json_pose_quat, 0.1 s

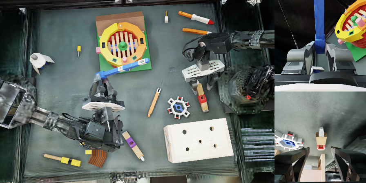R 1 -294 52, -52 -11 -85, 24 -97 -2, 48. L 23 79 204, 97 21 -16, 0 -60 -80, 17. Camera -191 -26 901, 23 -2 -97, -5 -100 0
{"right": {"position": [0.001, -0.294, 0.052], "rotation": [0.024, 0.954, 0.119, -0.274], "gripper": 0.048}, "left": {"position": [0.023, 0.079, 0.204], "rotation": [0.353, -0.711, 0.271, -0.545], "gripper": 0.017}}

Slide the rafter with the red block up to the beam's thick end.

{"right": {"position": [-0.006, -0.300, 0.045], "rotation": [0.032, 0.951, 0.116, -0.284]}, "left": {"position": [0.027, 0.077, 0.213], "rotation": [0.346, -0.714, 0.261, -0.549], "gripper": 0.000}}
